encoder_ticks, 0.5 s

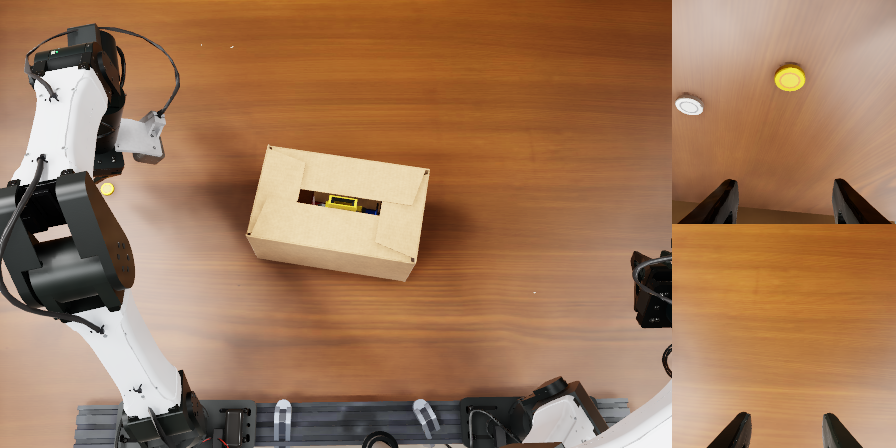R joints -63 52 44 -53 -44 -52, 199 -374 191, 77 2 -64, 2 -100 -1, 35. L joints 13 122 99 -68 -27 85, 380 409 92, -12 43 -90, -96 -28 -1, 46. Camera 29 37 896, 30 -1 -95, -1 -100 0
1334,2639,2546,1441,1551,1454,35,2191,3433,3177,1270,1745,3018,46

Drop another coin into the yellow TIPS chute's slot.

1334,2639,2546,1441,1551,1454,36,2191,3468,3095,1379,1745,3018,47
